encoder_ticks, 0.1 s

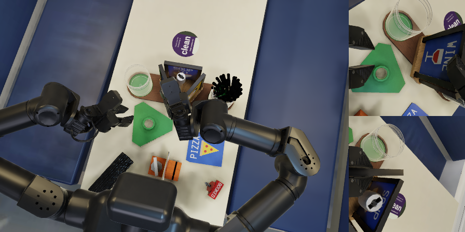R joints -84 -42 81 -126 -126 30 -64, 447 24 209, 57 37 -73, 55 -84 1, 14. L joints -82 79 -70 -139 134 63 45, 320 155 163, 32 -30 -90, -67 -74 1, 29. Camera 166 -68 1259, 17 4 -98, 22 -98 -1
1089,1570,2975,612,617,2387,1322,14,1119,2945,1250,462,3571,2764,2563,29

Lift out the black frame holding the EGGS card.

1093,1568,2977,612,621,2387,1326,0,1119,2945,1250,462,3571,2764,2563,30
